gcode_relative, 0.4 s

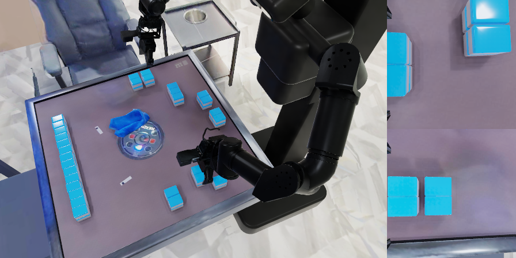R 377 -516 143, 25 1 -97, 4 -100 0, 92. L 350 107 50, 26 -1 -97, -3 -100 1, 98. Camera 571 581 1116, -22 -53 -82, -92 38 0

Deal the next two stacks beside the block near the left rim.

T1 G91 G1 X0.0 Y0.0 Z0.0 A0.0 B0.0 C0.0 S91.6
T2 G91 G1 X-0.2 Y0.3 Z-25.4 A0.0 B0.0 C-0.1 S85.0
